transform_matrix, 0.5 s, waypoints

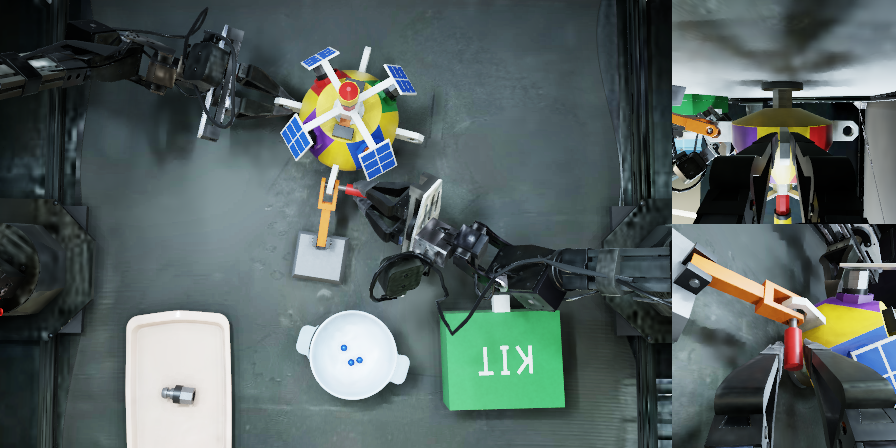R 105 -22 67, 46 82 -33, 64 -5 77, 13. L 230 85 62, -22 -93 -29, 97 -23 1, 8. Camera -2 2 907, 8 1 -100, 0 -100 -1
right matrix: -0.611 0.642 0.463 0.105 0.567 -0.053 0.822 -0.022 0.552 0.765 -0.332 0.067; gripper: 0.013
left matrix: 0.073 0.973 -0.219 0.230 0.285 -0.231 -0.930 0.085 -0.956 0.005 -0.294 0.062; gripper: 0.008

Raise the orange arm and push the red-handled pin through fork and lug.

right matrix: -0.666 0.618 0.417 0.106 0.509 -0.032 0.860 -0.022 0.545 0.785 -0.294 0.069; gripper: 0.000
left matrix: 0.073 0.973 -0.221 0.228 0.284 -0.233 -0.930 0.083 -0.956 0.006 -0.293 0.063; gripper: 0.000
